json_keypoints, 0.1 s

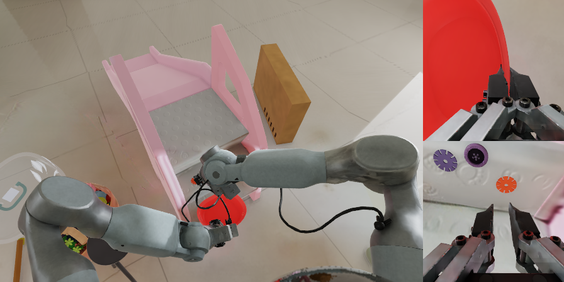R 534 87 416, 39 21 -90, -61 79 -8, 15. L 374 -4 272, 34 -38 -86, -94 -16 -30, 4. Camera 116 68 1222, 59 -3 -81, -5 -100 0
{"right": {"points": [487.9, 61.7, 523.7, 544.9, 72.8, 417.2, 523.4, 100.8, 414.5]}, "left": {"points": [334.0, 41.9, 375.6, 362.8, -6.2, 268.8, 385.7, -2.4, 275.9]}}

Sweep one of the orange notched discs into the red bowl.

{"right": {"points": [498.9, 67.0, 505.3, 556.2, 83.5, 399.7, 534.5, 110.5, 397.8]}, "left": {"points": [338.2, 45.7, 375.9, 369.0, -2.1, 269.7, 387.9, 1.1, 275.7]}}
